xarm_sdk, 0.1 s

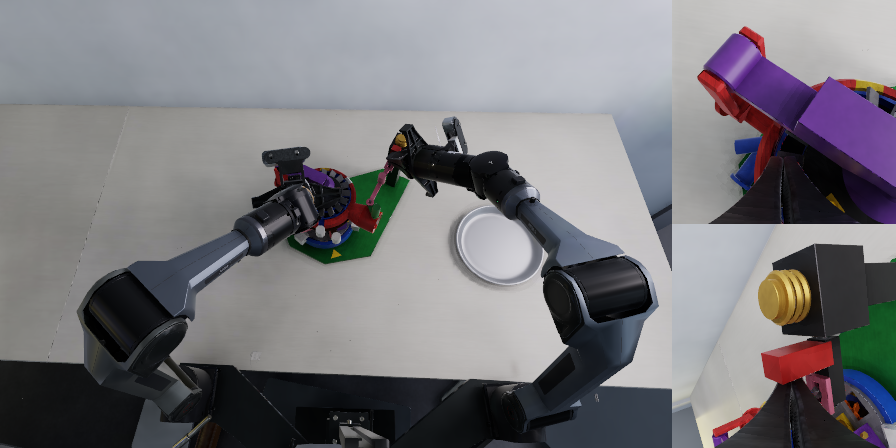R 456 -73 188, 52 63 -58, -37 -45 -82, 0. L 373 122 171, 57 10 -81, 17 -98 0, 0. Camera -17 24 871, 42 2 -91, 5 -100 0
right.set_servo_cartesian([455.7, -72.8, 188.4, -125.3, 0.1, -39.3])
right.set_gripper_position(0)
left.set_servo_cartesian([372.6, 122.2, 171.5, -179.7, -35.6, 9.8])
left.set_gripper_position(0)

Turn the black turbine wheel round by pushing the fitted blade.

right.set_servo_cartesian([455.7, -72.8, 188.4, -125.2, 0.2, -39.4])
right.set_gripper_position(3)
left.set_servo_cartesian([354.7, 114.6, 175.4, -180.1, -35.8, 10.8])
